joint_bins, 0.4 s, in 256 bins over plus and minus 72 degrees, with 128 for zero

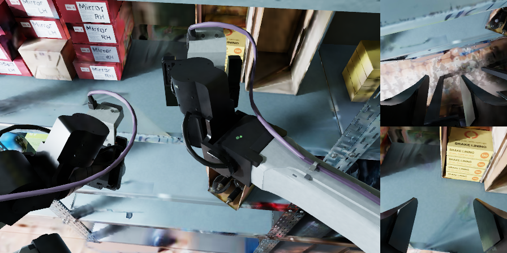R joints 51 75 65 -4 46 9, 334 -25 495, 98 7 -17, 8 -100 3, 81. L joints -40 44 47 -50 -21 -19, 193 152 365, 72 -14 -68, -21 -98 -2, 45. Camera -85 -39 904, 59 5 -81, 9 -100 0

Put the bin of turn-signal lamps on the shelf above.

116 98 128 80 109 137 255 100 150 105 178 113 122 129
